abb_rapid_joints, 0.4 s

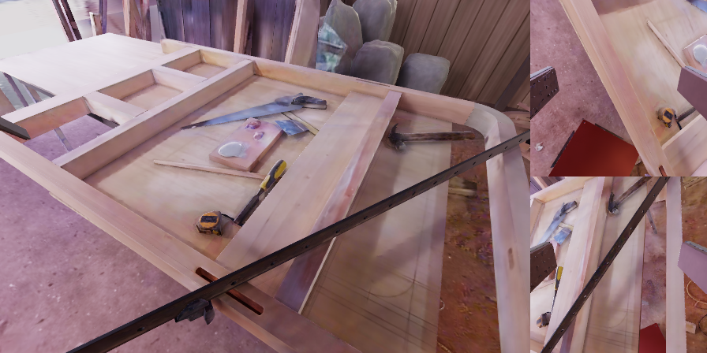R joints 66 18 16 -112 108 115 80, 314 -483 408, 77 2 -63, -34 -82 -45, 94. L joints -29 44 -34 -102 85 -120 87, 412 416 302, 55 -2 -83, 49 -80 34, 94. Torso joints 600. Base. Camera 108 -2 532, 73 0 -68, 0 -100 0
T_ROB_R: MoveAbsJ [66.4,18.1,15.7,-112.0,108.4,115.2,79.7], vmax, fine, tool0;
T_ROB_R: g_MoveTo 94.0;
T_ROB_L: MoveAbsJ [-29.3,43.7,-33.9,-102.5,85.3,-119.9,86.5], vmax, fine, tool0;
T_ROB_L: g_MoveTo 94.0;
Set_torso [600.0];
Set_base [0.0,0.0,0.0];

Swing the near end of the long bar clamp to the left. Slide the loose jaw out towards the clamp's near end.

Set_base [-0.8,-5.7,2.3];
